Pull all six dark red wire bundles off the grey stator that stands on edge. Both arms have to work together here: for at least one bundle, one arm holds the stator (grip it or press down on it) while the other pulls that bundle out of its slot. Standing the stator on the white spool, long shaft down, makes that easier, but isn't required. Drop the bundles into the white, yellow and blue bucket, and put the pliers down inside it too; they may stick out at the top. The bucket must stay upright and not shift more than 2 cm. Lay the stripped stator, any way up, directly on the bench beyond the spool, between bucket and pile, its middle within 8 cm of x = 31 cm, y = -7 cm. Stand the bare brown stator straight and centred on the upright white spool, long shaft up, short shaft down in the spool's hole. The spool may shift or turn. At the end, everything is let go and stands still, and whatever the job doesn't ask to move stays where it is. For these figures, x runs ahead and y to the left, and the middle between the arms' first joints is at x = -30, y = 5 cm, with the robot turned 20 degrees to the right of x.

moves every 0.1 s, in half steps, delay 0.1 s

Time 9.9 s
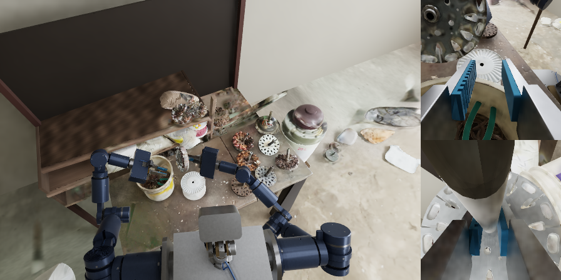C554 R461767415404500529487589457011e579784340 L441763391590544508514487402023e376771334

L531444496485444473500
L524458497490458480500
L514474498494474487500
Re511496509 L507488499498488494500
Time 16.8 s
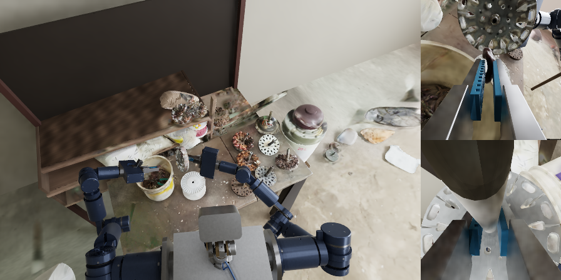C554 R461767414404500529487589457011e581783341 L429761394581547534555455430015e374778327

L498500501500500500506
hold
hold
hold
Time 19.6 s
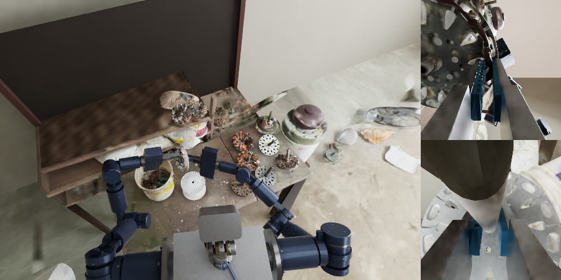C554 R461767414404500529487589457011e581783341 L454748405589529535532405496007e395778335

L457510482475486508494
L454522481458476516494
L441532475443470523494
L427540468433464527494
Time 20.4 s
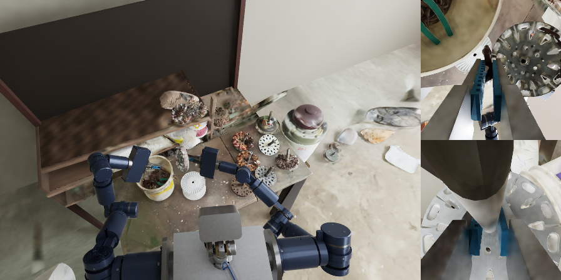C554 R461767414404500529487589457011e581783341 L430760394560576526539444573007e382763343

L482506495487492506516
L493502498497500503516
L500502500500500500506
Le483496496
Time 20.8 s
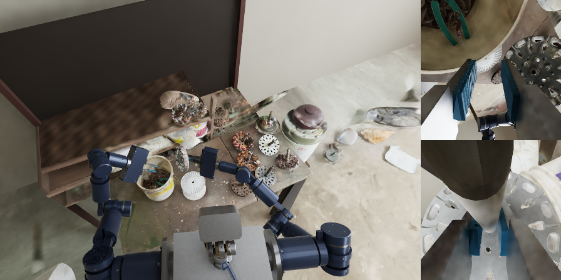C554 R461767414404500529487589457011e581783341 L428761394557579523538450578022e377760343

Le483494496
hold
hold
hold
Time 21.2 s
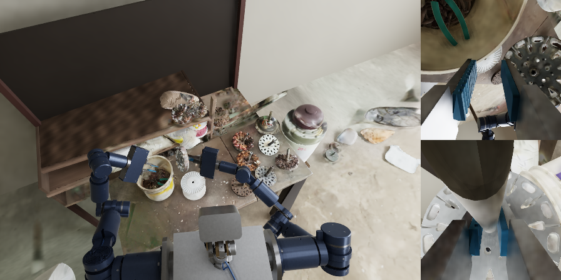C554 R461767414404500529487589457011e581783341 L428761394557579523538450578022e376760343

hold
L515490511508504491500
L530482525517506480500
L551470543529510466500
L567462555537514457500
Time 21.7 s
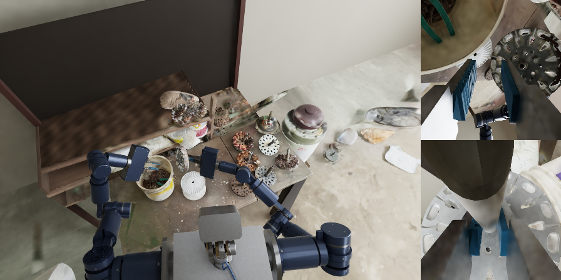C554 R461767414404500529487589457011e581783341 L434757399569566529534435568022e379764341

L571460557537512454500
L569462554537512457500
L551474537526510469500
L534484523516506478500
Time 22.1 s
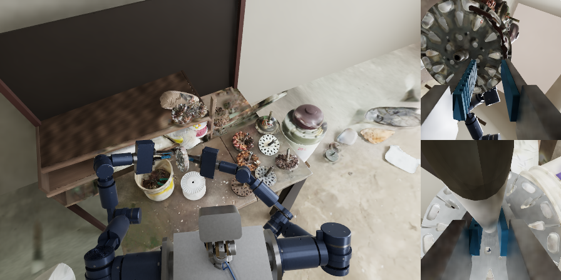C554 R461767414404500529487589457011e581783341 L448749410587534535516412545022e388773338

L536498519508502491500
L541506520
L533508514
L521506508
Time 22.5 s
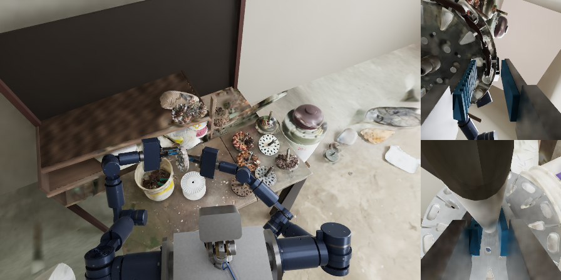C554 R461767414404500529487589457011e581783341 L456749414589529535513410542022e393775337

L512504505500500500478
L504502502500500500478
L500500500502500499493
L500500500502500499494
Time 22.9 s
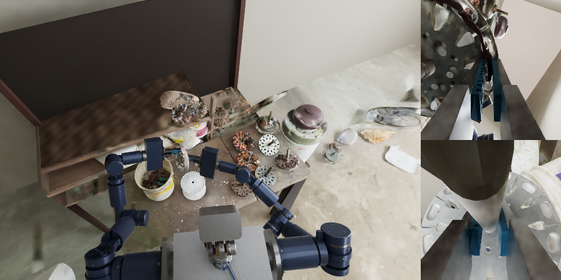C554 R462767415404500529487589457011e581783341 L457750414589529535512410542007e394775338

L500500500500500500494
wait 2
L481494493
L463488485
L456492483494498500494
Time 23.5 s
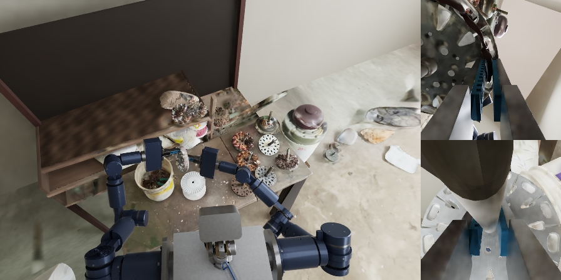C554 R461767414404500529487589457011e581783341 L454749413589528535512410542007e392776337

L454498481490496501494
L442516474470488502494
L430534466450480501494
L419544462442476503494
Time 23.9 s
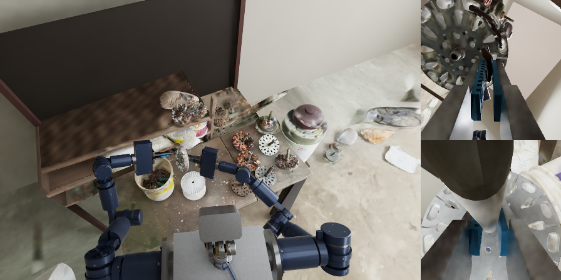C554 R461767414404500529487589457011e581783341 L441752407586537536507422562007e385775335

L412548457437476504494
L434536467453482504494
L459522480470488502494
L478510490486494502516
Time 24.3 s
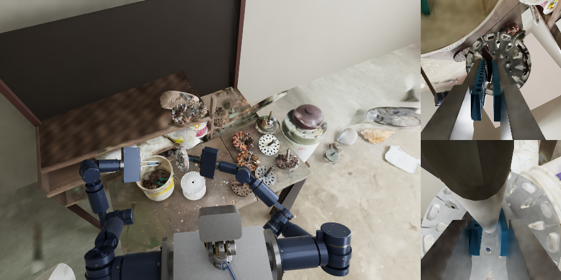C554 R461767414404500529487589457011e581783341 L427760400580551532498450587007e378773334

L493502498497498500516
L500500500500500500506
hold
hold
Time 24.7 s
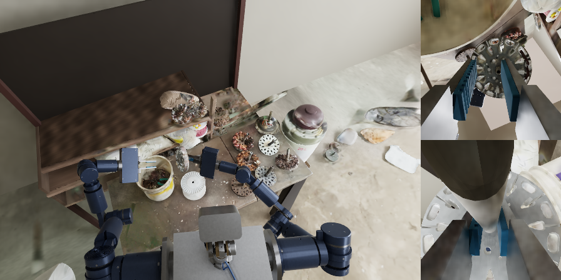C554 R461767414404500529487589457011e581783341 L426760400579552532497451587022e377773333

hold
hold
hold
L516494512503500495500
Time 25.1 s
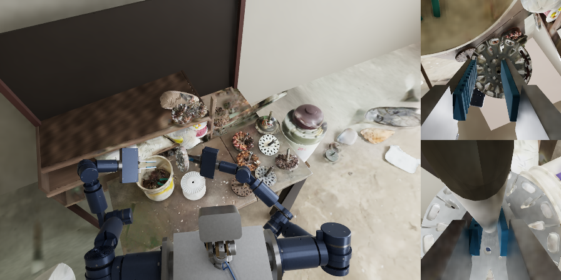C554 R461767414404500529487589457011e581783341 L426760400579552532497451587022e378773334

L531488526508502491500
L554478543514504485500
L571472557517504480500
L578472562517504477500
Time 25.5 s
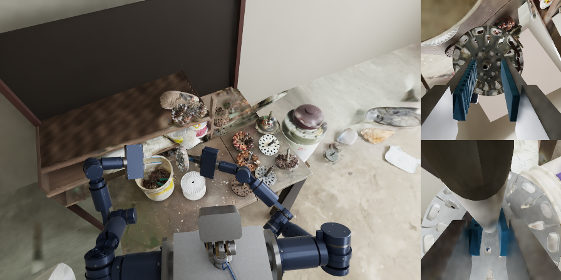C554 R461767414404500529487589457011e581783341 L436756409585540534494444582022e384774336

L581472562517504477500
L567488543509502486500
L552504526
L537508515
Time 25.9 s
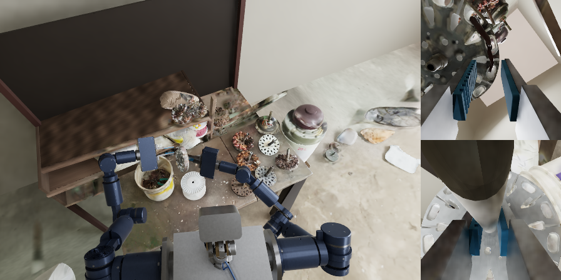C554 R461767414404500529487589457011e581783341 L451754418589528535489439578022e393774338

L524504509
L511502504501500502478
L504500502501500502478
L501500502500500500493
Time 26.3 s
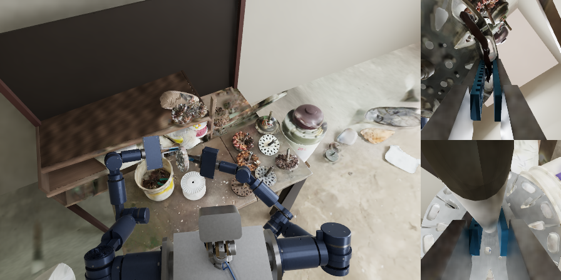C554 R461767414404500529487589457011e581783341 L454755420589529535489438578007e395774339

L500500500500500500494
L500500500500500500494
hold
L479494492
L459488483
L431502467488496505494
L412518452477492507494
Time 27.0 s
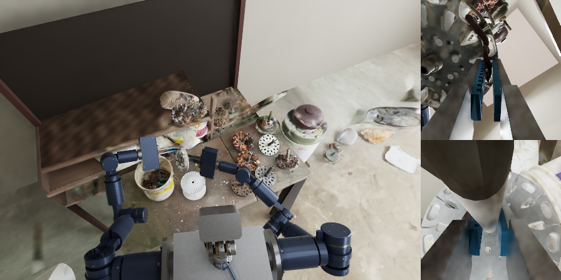C554 R461767414404500529487589457011e581783341 L446754416588531535489441580007e390774337

L406534444470490511494
L405544440464490513494
L429534456474492510494
L452522473484494506494
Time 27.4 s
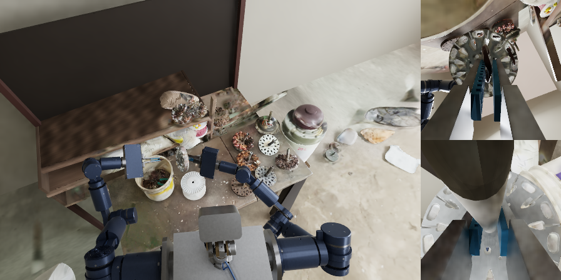C554 R461767414404500529487589457011e581783341 L427761405583545533486459590007e380774334

L478512487491496502516
L495504497498500501516
L499500498500500500506
hold
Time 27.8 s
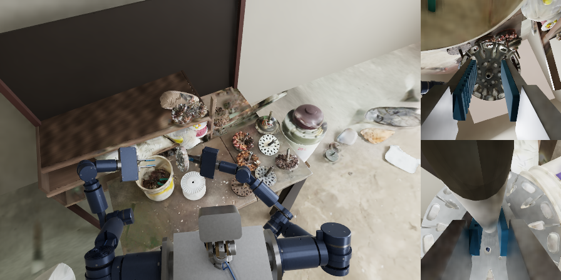C554 R461767414404500529487589457011e581783341 L424762403582547532486462591022e378774333

hold
hold
hold
hold
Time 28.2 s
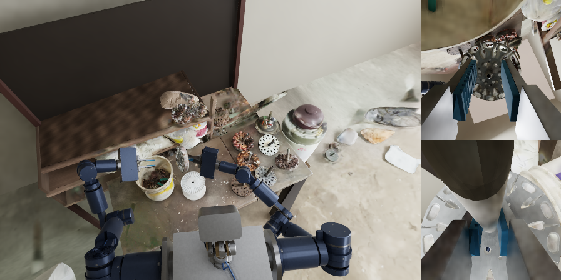C554 R461767414404500529487589457011e581783341 L424762403582547532485462591022e378774333

hold
L521496518495498491500
L543492537490494482500
L571486560485490471500
L591482577481488463500
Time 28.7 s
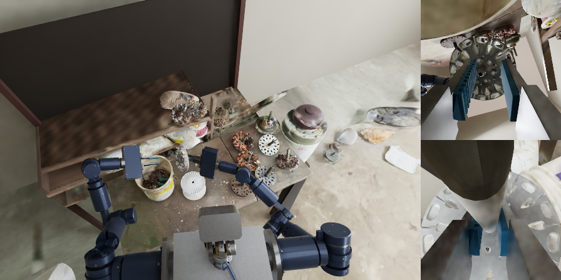C554 R461767414404500529487589457011e581783341 L433761410586538533477472593022e384775335

L589490565486490472500
L576500548493494483500
L552506529496498493500
L530506513
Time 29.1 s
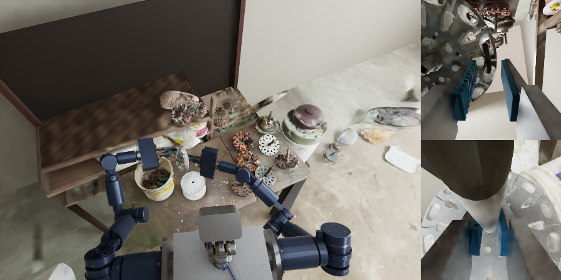C554 R461767414404500529487589457011e581783341 L449761421590528534469483594022e395775338

L514506504500500500478
L506502500502500499478
L500500500500500500493
L500500500500500500494
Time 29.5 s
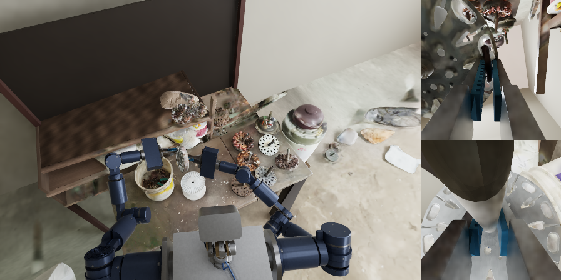C554 R461767415404500529487589457011e581783341 L451761422590528535469483594007e396775338

L500500500500500500494
hold
L481494493
L461488486
L438496466498500507494
L420508445495500515494
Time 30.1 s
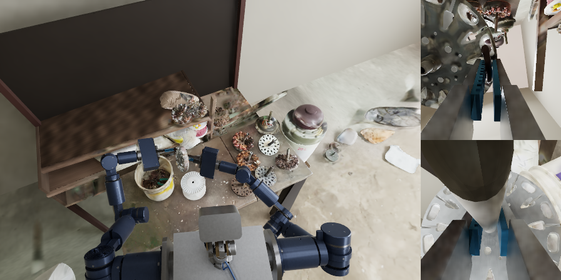C554 R461767414404500529487589457011e581783342 L443759418589530535469483594007e392775337

R504510510515496490490 L416522435492500521494
R509522519531492478490 L417530432490500525494
R516536531551488464490 L438524448493500519494
R520546541567486452490 L460516466496500511494
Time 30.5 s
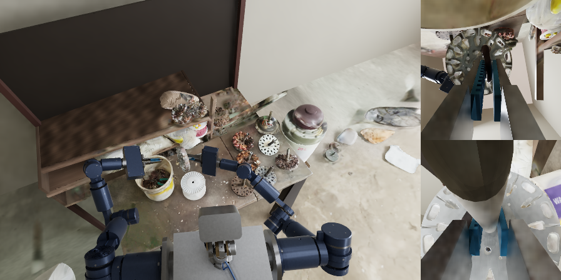C554 R463772418404510525505598480011e583778348 L427764405583545533472484594007e382775334

R522548547573484447490 L480508483497500505516
R522550547576482444490 L493502495498498501516
R524550548576482444490 L500500500500500500506
R525552550577482443490
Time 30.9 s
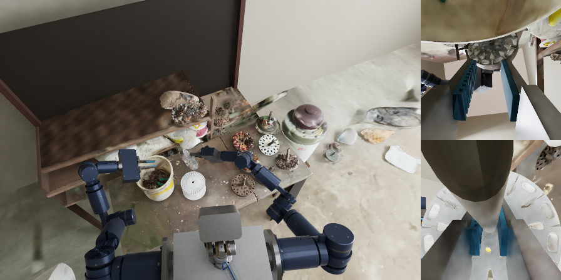C554 R468784428410536525543582538011e584766357 L424765403582547532472484595022e380776332

R525552550579484444490
R525552547577484446490
R521548540568484451490e523438533
R522542534561486454490e506466516
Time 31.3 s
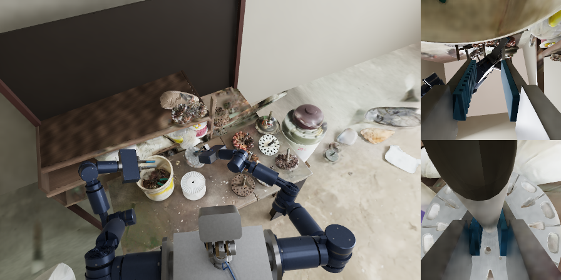C554 R473795437424552539558527577011e586757362 L424765403582547532472484595022e380776332

R514530525542490469490
R510528518522494483490
R505542512509498495490
R504562507
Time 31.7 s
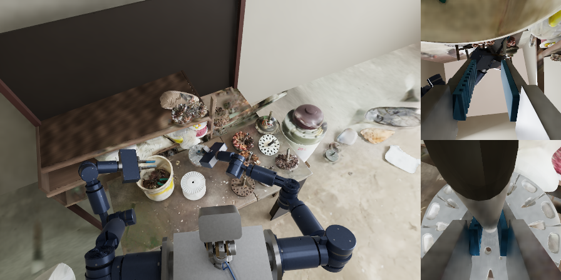C554 R475803442430554547557502582011e585754364 L424765403582547532472484595022e380776332

R504550505
R503528503
R500520503
R498520501
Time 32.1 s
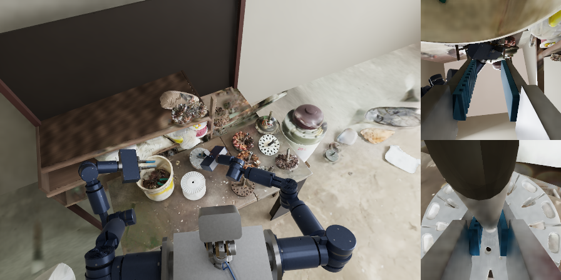C554 R476811442430554546557503582011e584754363 L424765403582547532472484595022e380776332

R500510500502500499530
R500502500502500499530
R501502502502500499517e500486506
Re500486506
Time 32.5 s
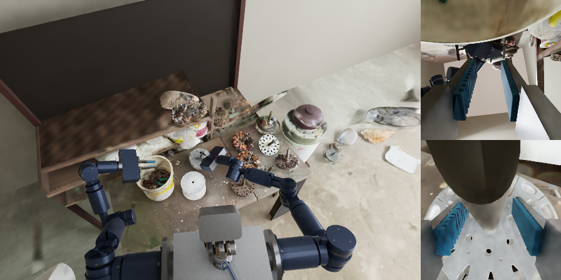C554 R474811441429553547556503583040e583752364 L424765403582547532472484595022e380776332

hold
hold
hold
hold
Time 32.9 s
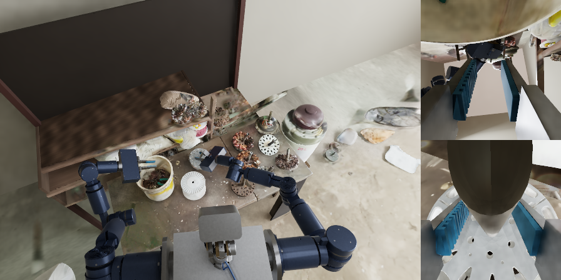C554 R474811442429553547556502583040e582751364 L424765403582547532472484595022e380776332

hold
hold
hold
hold
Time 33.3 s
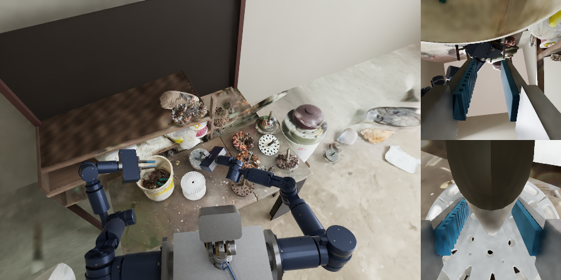C554 R475811442429553547556502583040e586752365 L424765403582547532472484595022e380776332

R515484490
R528470481
R552456468
R575442458
R594450455498510494500
